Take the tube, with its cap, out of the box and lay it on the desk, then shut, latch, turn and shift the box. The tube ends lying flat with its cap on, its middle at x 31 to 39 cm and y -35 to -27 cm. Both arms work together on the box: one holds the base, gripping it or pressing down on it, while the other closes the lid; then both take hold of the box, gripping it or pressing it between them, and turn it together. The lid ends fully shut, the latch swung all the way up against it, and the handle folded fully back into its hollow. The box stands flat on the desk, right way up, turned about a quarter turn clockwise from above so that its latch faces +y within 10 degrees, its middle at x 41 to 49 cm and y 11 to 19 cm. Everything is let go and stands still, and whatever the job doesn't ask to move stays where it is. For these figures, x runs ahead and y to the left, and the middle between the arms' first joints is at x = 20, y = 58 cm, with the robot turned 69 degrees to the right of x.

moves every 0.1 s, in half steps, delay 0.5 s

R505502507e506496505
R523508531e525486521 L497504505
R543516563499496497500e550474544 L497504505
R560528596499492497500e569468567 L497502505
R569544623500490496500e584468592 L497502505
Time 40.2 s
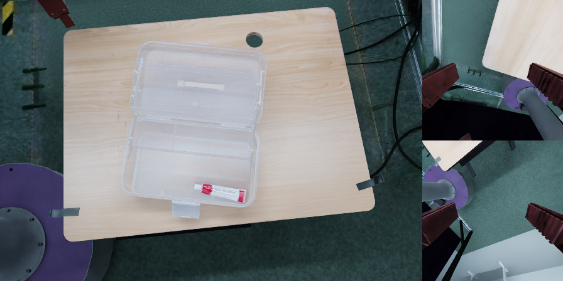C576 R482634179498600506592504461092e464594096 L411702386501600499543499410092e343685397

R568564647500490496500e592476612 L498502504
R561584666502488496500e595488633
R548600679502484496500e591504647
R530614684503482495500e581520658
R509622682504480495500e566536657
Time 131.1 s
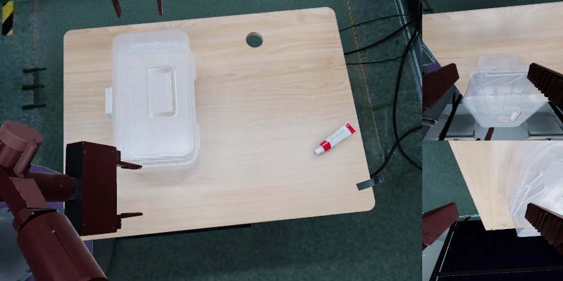C576 R465693271549587508494494600090e488583213 L461692378502597476600499505092e374638416

R503476486 L500478509
R501484489e493472488 L500484504
R500494496e493480496 L501494503
hold
hold
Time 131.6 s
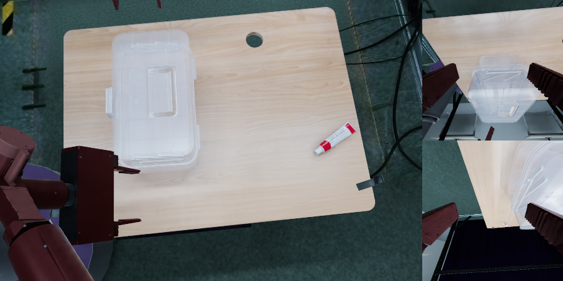C576 R465687268548587508495494600090e489579209 L461687380502597476600499504092e374636417

hold
hold
hold
hold
hold
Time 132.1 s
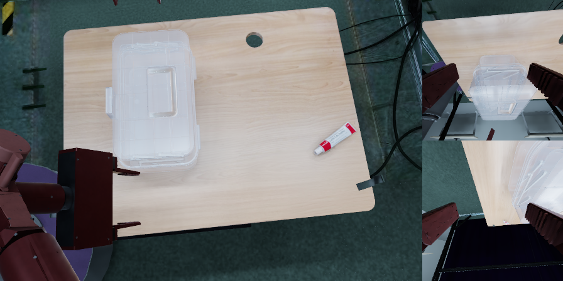C576 R466684267549587508495494600090e488575207 L461685381502597476600499505092e374635417

hold
hold
hold
hold
hold
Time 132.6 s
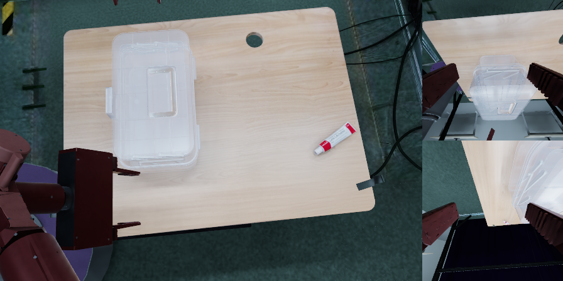C576 R466684267549587508495494600090e488575207 L461685381502597476600499505092e374635417

hold
hold
hold
hold
hold
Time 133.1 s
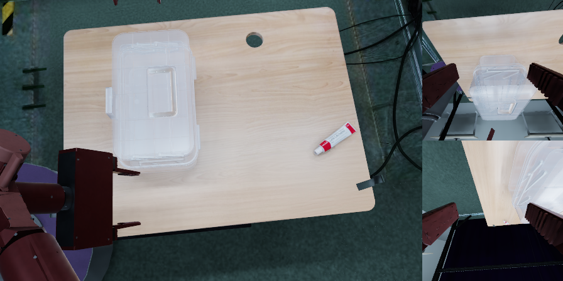C576 R466684267549587508495494600090e488575207 L461685381502597476600499504092e374635417

done
